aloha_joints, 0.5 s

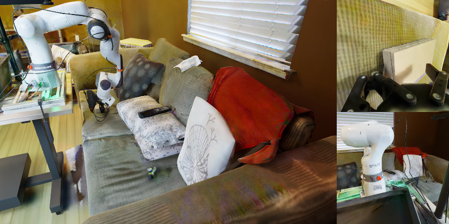R joints -14 76 19 -119 90 161 -101, 269 179 -352, -13 64 -76, 4 77 64, 88. Camera 194 -1394 424, 33 81 -48, 92 -38 0
[-0.252, 1.321, 0.337, -2.084, 1.579, 2.810, -1.760, 1.00]

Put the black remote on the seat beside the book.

[-0.284, 1.245, 0.309, -2.166, 1.557, 2.789, -1.777, 1.00]
